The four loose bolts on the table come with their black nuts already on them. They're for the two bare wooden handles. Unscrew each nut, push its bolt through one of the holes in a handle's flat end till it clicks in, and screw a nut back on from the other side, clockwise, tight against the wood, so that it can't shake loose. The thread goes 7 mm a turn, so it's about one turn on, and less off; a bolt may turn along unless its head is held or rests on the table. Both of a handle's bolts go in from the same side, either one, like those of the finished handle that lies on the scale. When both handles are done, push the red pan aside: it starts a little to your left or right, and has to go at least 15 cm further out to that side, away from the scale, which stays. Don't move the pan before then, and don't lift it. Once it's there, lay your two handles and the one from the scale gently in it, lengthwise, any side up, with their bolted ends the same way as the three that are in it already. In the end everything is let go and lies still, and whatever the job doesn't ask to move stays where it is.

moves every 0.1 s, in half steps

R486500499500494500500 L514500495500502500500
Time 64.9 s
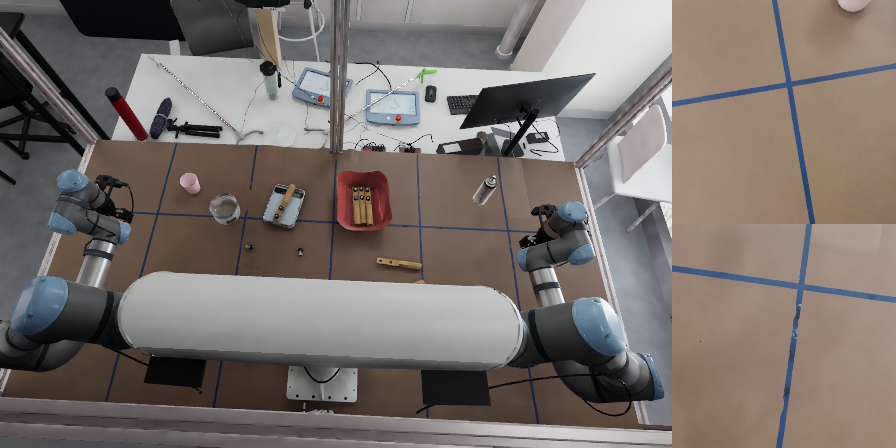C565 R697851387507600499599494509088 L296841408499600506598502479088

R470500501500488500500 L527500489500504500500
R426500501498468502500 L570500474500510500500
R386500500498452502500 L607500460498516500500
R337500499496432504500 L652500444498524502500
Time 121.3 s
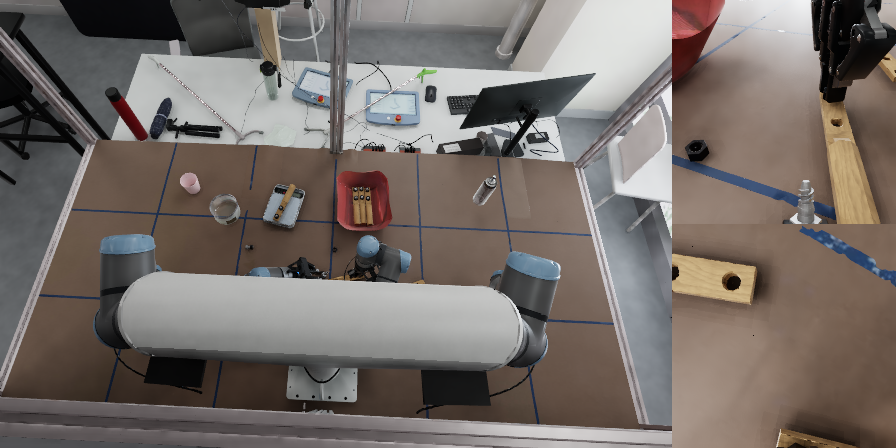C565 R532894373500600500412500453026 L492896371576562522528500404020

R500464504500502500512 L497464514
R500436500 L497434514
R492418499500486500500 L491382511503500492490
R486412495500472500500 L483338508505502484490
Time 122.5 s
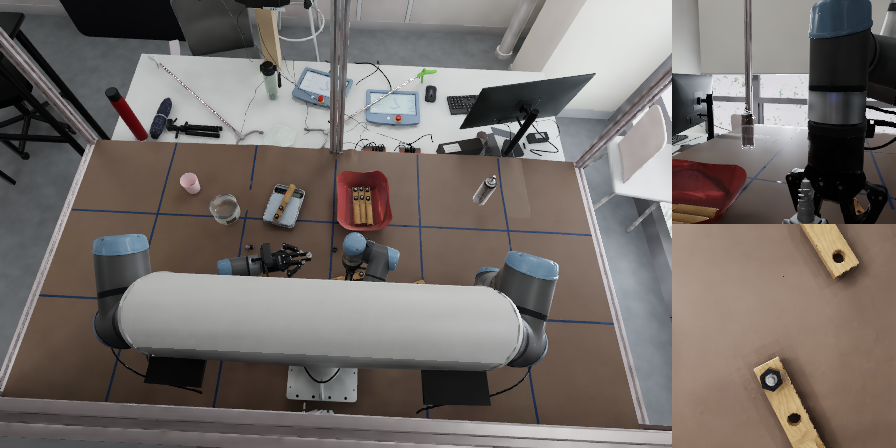C565 R518881370500600500485500401041 L479846375597511521522499402020

R444510481500390500500 L470472507507502471490
R458520484500418500500 L482486506505500484490
R473520488500446500500 L490494505503500492490
R483518491500468500500 L494496505
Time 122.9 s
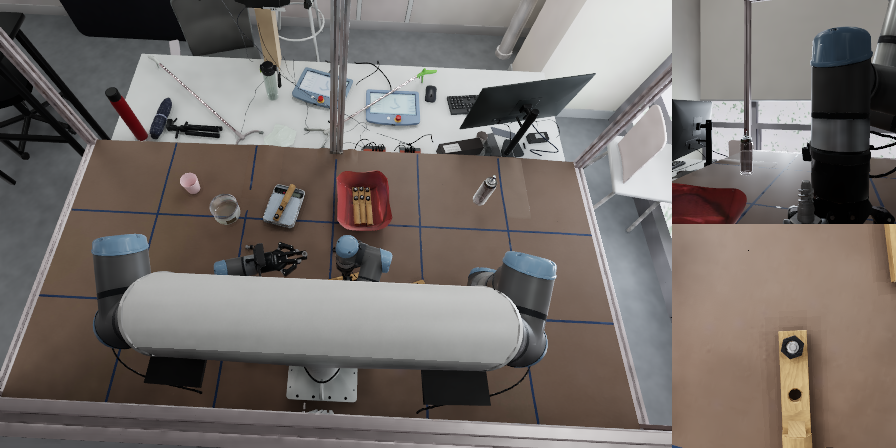C565 R513882368500600500523500403041 L476844375598501521521500402020

R489512495500482500500 L496498504
R494508497500490500500 L498498504
R494504497
R496502496
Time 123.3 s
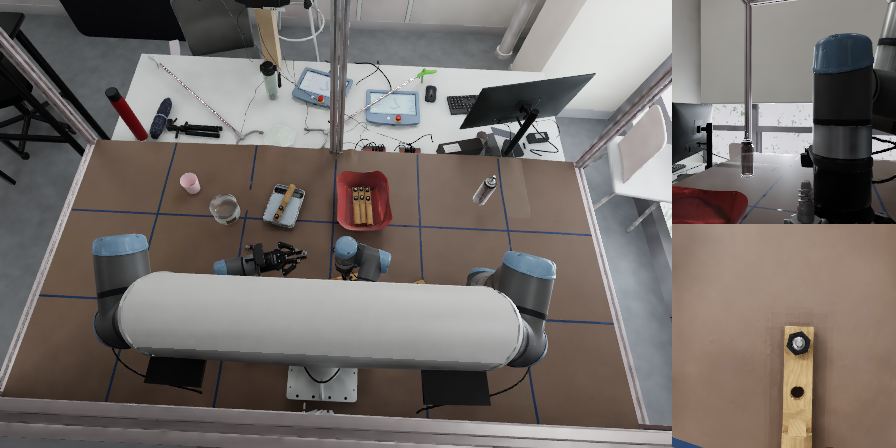C565 R512884368500600500528500404041 L476844375598500521521500402020

R496500496
hold
hold
hold
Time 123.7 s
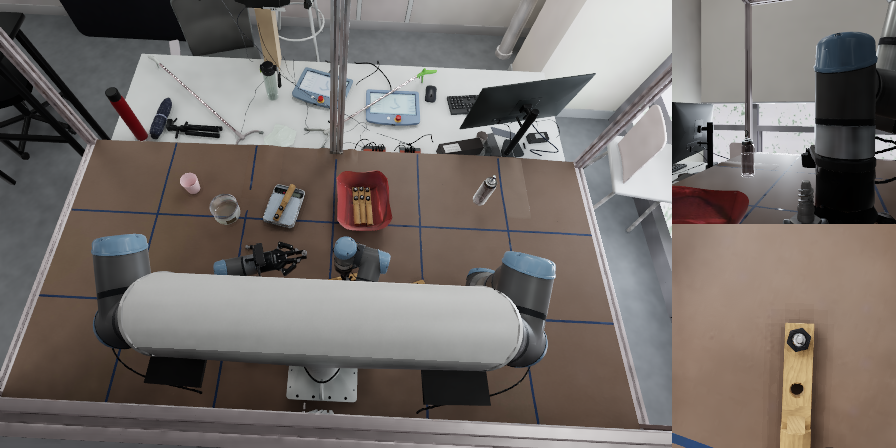C565 R512884368500600500529500404041 L476844376598500521521500402020

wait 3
R516502505500504500500
R531504507
R549522514500508500500
R564536518500508500500
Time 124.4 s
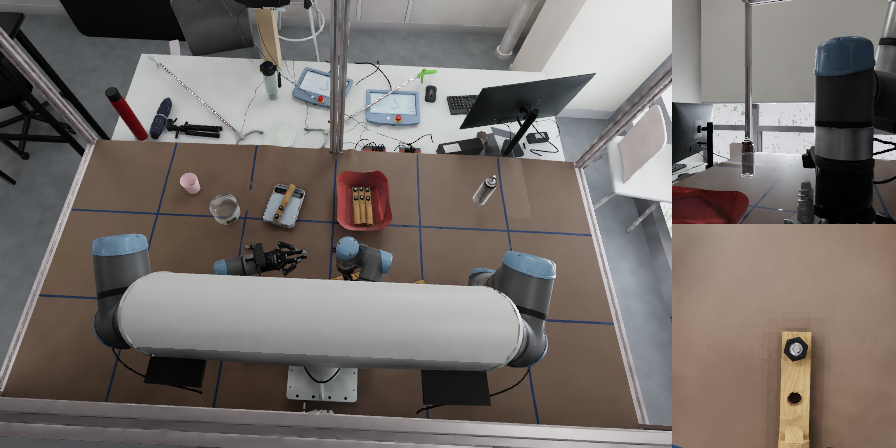C565 R515885368500600500527500404041 L476844376598500521521500402020

R554558515500508500500
R541572512
R527572508
R516566505
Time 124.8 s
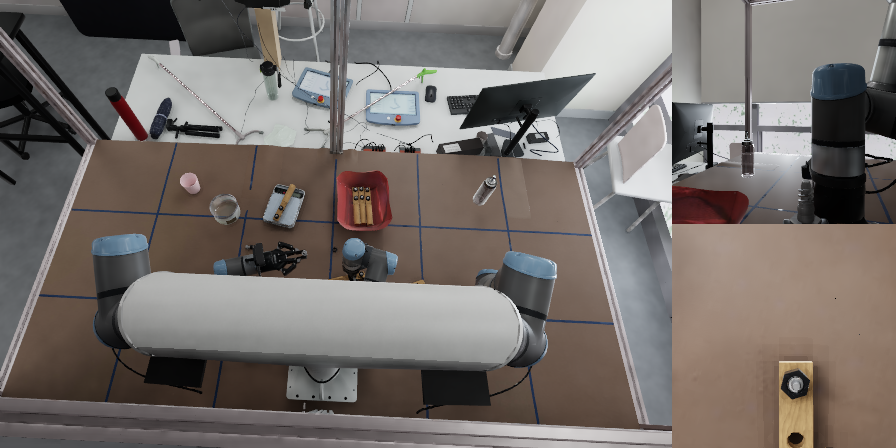C565 R520892370500600500525500403041 L476843376598500521521500402020

R508548503
R504532500
R504520500
R502510500
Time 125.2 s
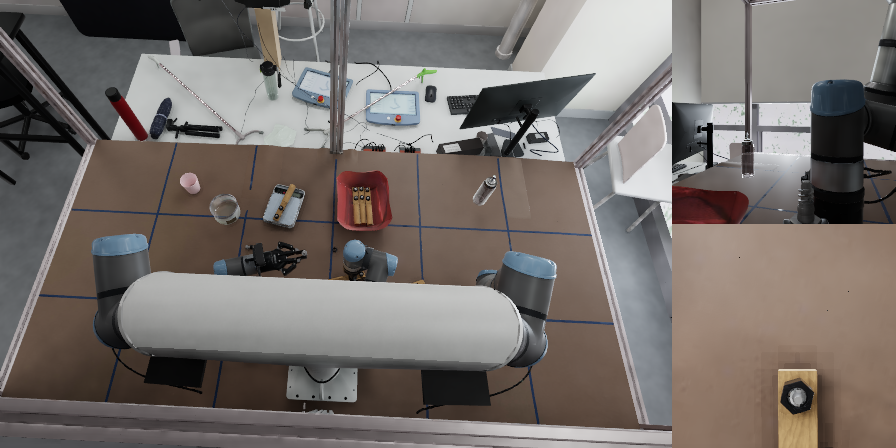C565 R520896370500600500525500403041 L476843376598500521521500402020

R502506500500500500460
R502504500500500500460
R502502500500500500460
hold
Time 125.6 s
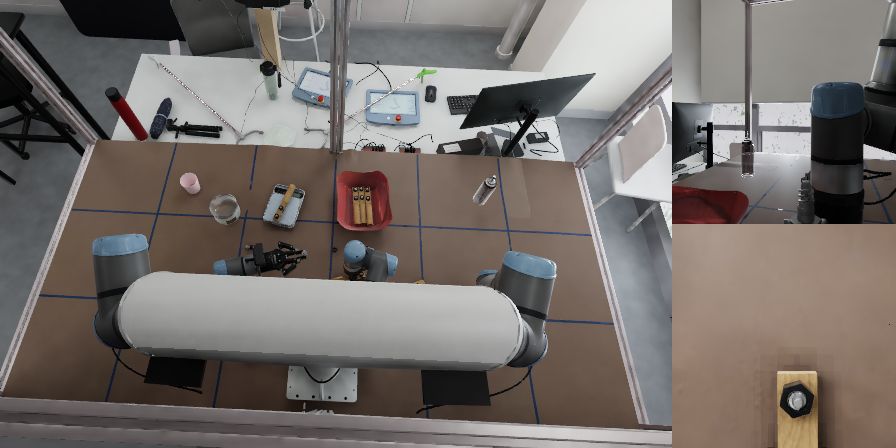C565 R521897370500600500525500403029 L476844376598500521521500402020

R500490500500500500469
R500482500500500500475
R500444500500500500475
R500408500500500500475
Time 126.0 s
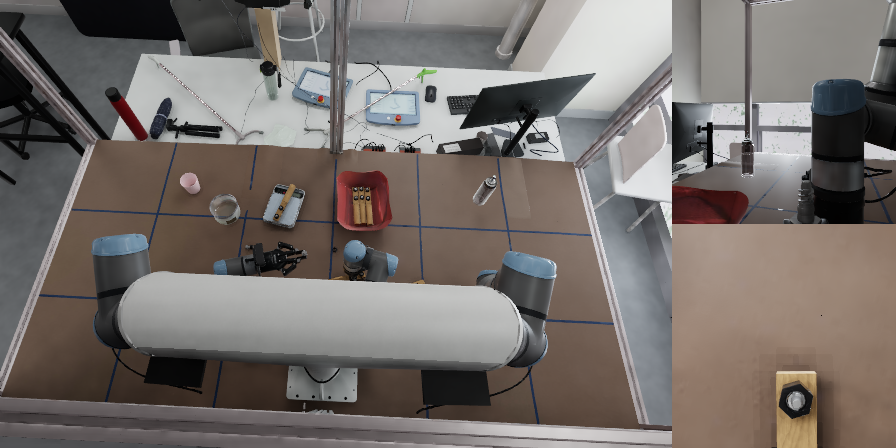C565 R521895370500600500525500403026 L476844376598500521521500402020

R500356502500506500490
R500316504500510500490
R498284502500534502490
R498264502500558502490
